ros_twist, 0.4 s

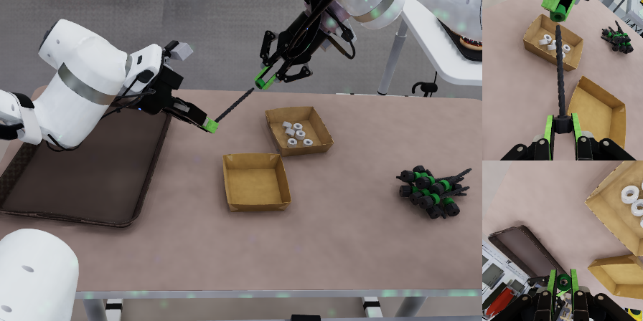R 610 46 150, -12 60 -79, -60 -68 -42, 21. L 515 169 97, 7 -80 -60, -78 -42 47, 25. Camera -256 197 709, 73 -10 -67, -7 -99 8

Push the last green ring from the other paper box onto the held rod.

right_twist: {linear: {x: -0.017, y: 0.027, z: -0.009}, angular: {x: 0.00, y: 0.00, z: 0.02}}
right_gripper: {position: 0.000}
left_twist: {linear: {x: 0.000, y: 0.000, z: 0.000}, angular: {x: 0.00, y: 0.00, z: 0.00}}
left_gripper: {position: 0.000}
